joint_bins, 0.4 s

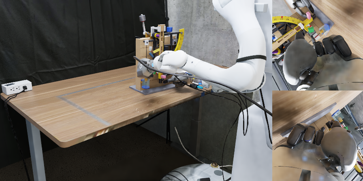R joints -67 -27 -48 -102 -15 -7 -43, 437 38 61, 46 71 -53, -84 54 0, 29, tips -81 -143 223, -78 -180 224, -38 -138 130, -17 -140 127, 0 -149 119. L joints 93 14 -6 -138 10 23 -15, 419 144 161, 24 -87 -43, 82 42 -39, 34, tips -57 149 219, -58 194 221, -22 149 125, -2 151 121, 15 158 110. Camera -520 1135 496, 69 -64 -32, -68 -73 0

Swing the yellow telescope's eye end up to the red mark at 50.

128 138 131 135 121 128 133 84 128 128 128 128 128 128 128 128 128 128 128 128 128 128 128 128 128 128 128 128 128 128 89 128 128 128 128 128 128 128 128 128 128 128 128 128 128 128
